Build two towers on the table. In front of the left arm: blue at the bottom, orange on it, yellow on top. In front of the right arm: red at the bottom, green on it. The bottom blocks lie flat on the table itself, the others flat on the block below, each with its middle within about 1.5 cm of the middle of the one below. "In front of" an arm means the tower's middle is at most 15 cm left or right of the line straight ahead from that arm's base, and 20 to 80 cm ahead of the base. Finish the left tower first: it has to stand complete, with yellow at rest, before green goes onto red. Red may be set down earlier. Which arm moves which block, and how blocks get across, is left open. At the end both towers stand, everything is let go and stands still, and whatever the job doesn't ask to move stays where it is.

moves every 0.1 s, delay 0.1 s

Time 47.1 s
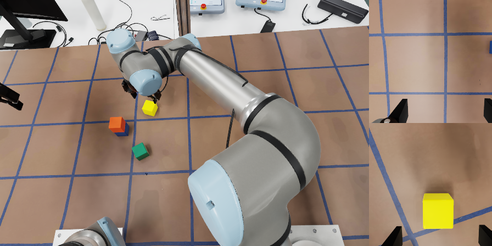C565 R450681358500600499595500469088 L364622320500600500600500502089

R500497501
R499498500
R498498500
R498499500
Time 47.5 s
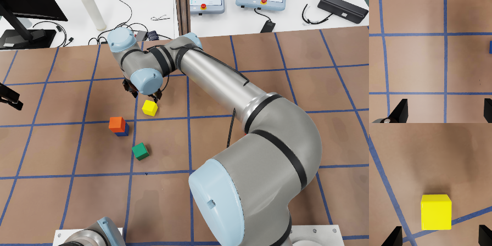C565 R450680359500600499595500468088 L364622320500600500600500502089

hold
hold
hold
R499501498
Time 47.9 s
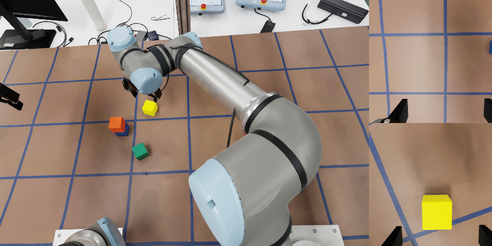C565 R450680359500600499595500468088 L364622320500600500600500502089

R500502499
R500502499
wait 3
R500516500
R500543500
R500557500
R500550500
R500536500
